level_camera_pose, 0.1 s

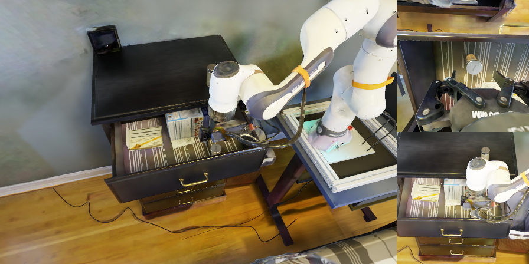R 89 723 513, 2 100 -1, -96 2 -27, 88. Camera 658, 1 79 61, 100 -2 0
R522681378502600499404502473088

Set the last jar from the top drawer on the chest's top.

R522680378500600500403500475088
